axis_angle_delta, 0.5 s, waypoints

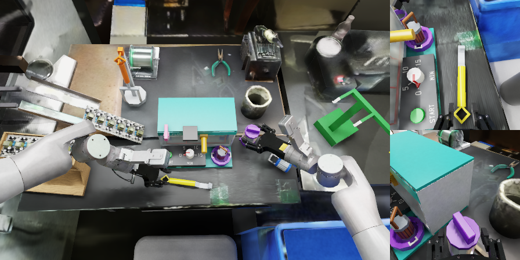R 494 -225 64, 63 66 -42, 72 -69 0, 60. L 361 59 51, -10 -67 -74, -99 14 0, 30. Camera 150 -1 865, 41 -4 -91, -3 -100 3

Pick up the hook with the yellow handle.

right position: 0.0 0.0 0.0; rotation: -0.80 0.02 0.60 0.1; gripper: 6.2
left position: -0.3 -2.4 -3.3; rotation: -0.34 -0.09 -0.94 1.4; gripper: 2.9
